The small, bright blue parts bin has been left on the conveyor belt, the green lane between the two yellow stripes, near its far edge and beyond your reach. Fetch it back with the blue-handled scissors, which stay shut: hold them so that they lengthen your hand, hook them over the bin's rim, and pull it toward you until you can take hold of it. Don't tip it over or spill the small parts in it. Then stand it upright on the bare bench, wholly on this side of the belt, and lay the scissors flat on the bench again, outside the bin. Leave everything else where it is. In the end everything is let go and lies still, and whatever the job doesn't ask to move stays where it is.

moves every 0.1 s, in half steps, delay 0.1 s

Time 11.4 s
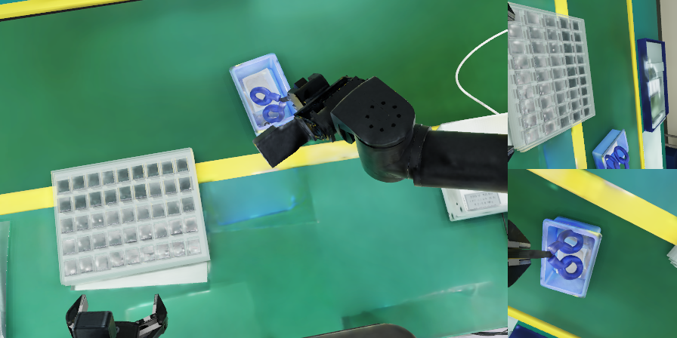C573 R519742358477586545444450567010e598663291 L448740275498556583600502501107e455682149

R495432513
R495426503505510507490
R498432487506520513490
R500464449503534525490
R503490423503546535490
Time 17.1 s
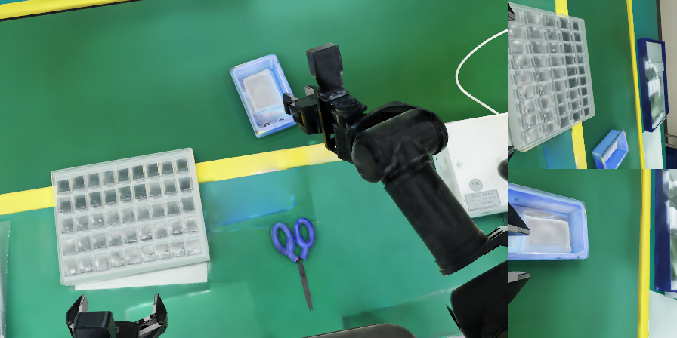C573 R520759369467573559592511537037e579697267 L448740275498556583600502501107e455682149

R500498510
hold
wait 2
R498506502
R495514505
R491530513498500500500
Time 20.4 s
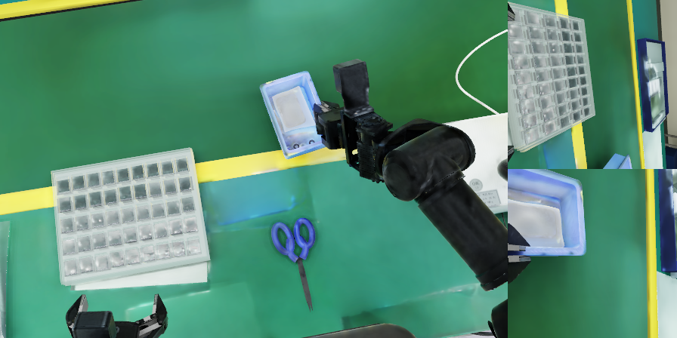C573 R535759356471573561594511531004e596697257 L448740275498556583600502501107e455682149

R569506397498506500496
R571508396498506500496
R566514393498506500496
R566520395
R555530399498504500496
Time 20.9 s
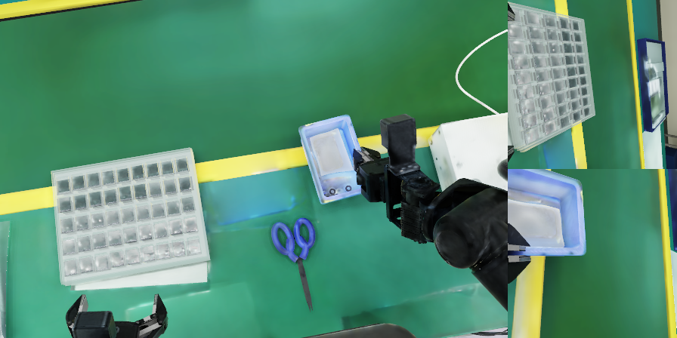C573 R550759335474573563596511526004e612696237 L448740275498556583600502501107e455682149

R549536406e535478415
R538542422496504499496
R530540441
R515530464
R511526478
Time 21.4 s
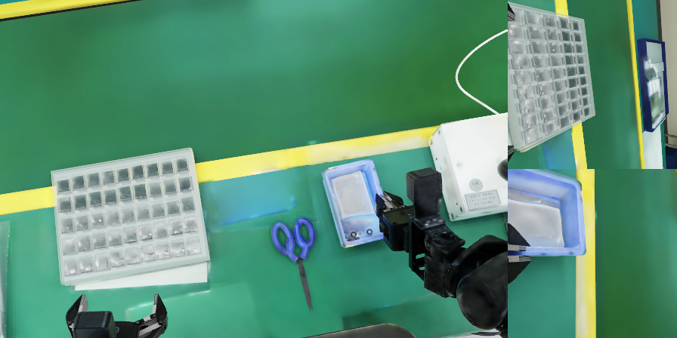C573 R560767317476574563597511524004e619692221 L448740275498556583600502501107e455682149

R504516491
R499512494
R496504497
R496502499
hold
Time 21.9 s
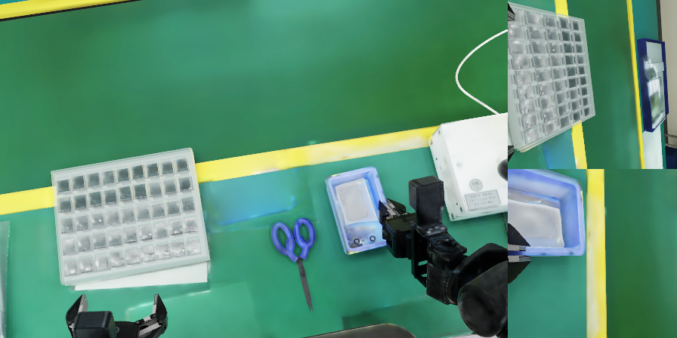C573 R561770315476574563597511523004e619692219 L448740275498556583600502501107e455682149

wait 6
R500500500500500500526
R500500500500500500526
R500500500500500500520
R500500498500500500506
hold
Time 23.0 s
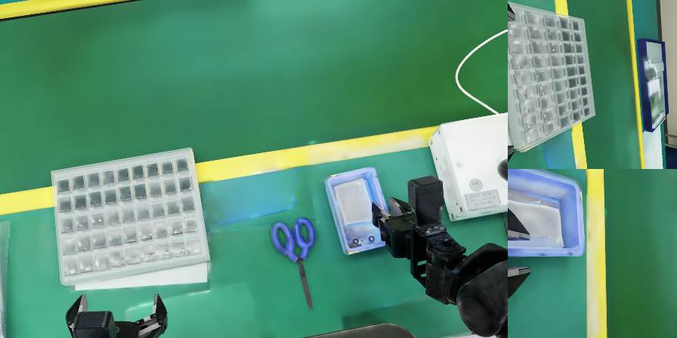C573 R561770315476574563597511523028e619692219 L448740275498556583600502501107e455682149

hold
hold
R501494494
R504486491
R512470482
R515456474
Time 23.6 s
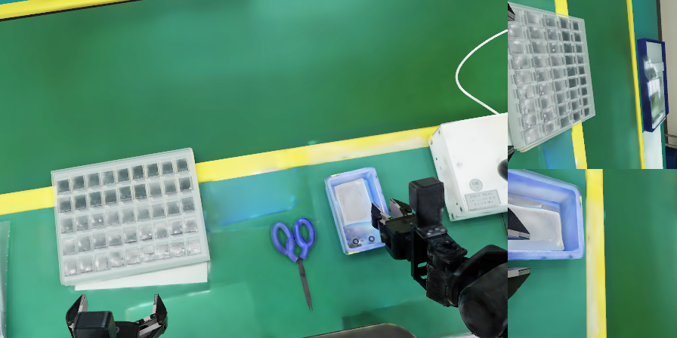C573 R560768314476574563597512523029e620690218 L448740275498556583600502501107e455682149

R518442463500500498507
R521434457500500498507
R521442457498500498507
R518450463
R513466474
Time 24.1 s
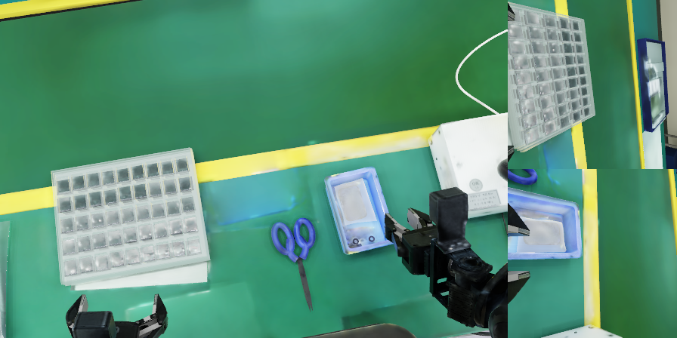C573 R564753306476574563597512523037e628682212 L448740275498556583600502501107e455682149

R510478482
R508492489
R505498497
hold
hold
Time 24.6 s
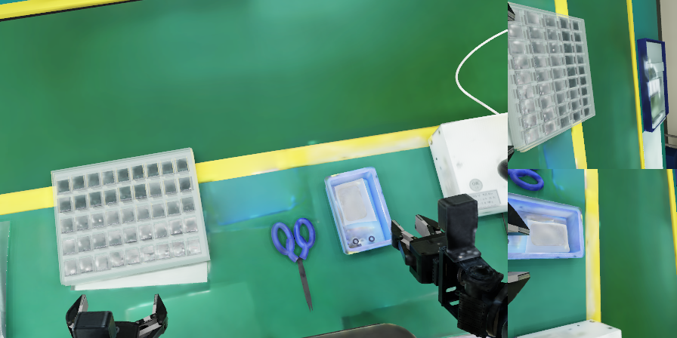C573 R565749302476574563597511523038e631677210 L448740275498556583600502501107e455682149

hold
hold
hold
hold
hold
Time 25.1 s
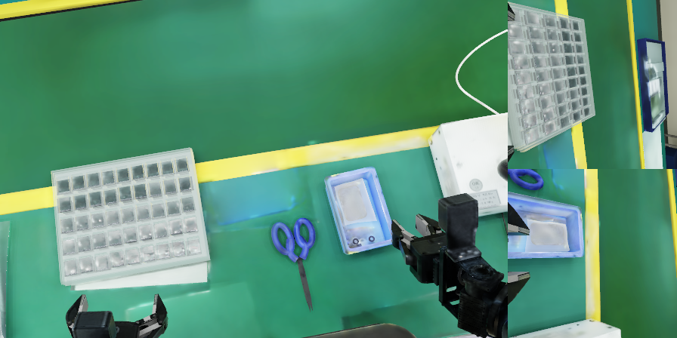C573 R565749303477574563597511523038e631677210 L448740275498556583600502501107e455682149

hold
hold
hold
hold
hold
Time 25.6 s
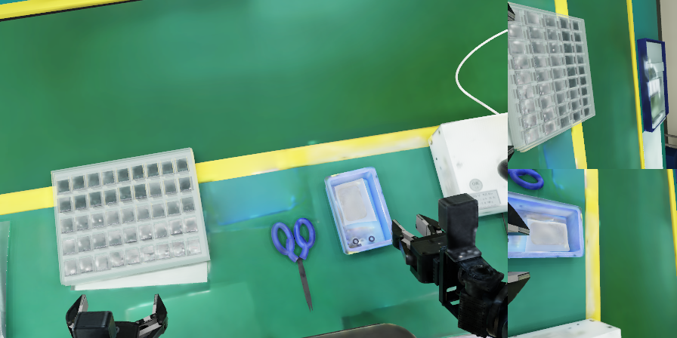C573 R565749303477574563597511523038e631677210 L448740275498556583600502501107e455682149

done
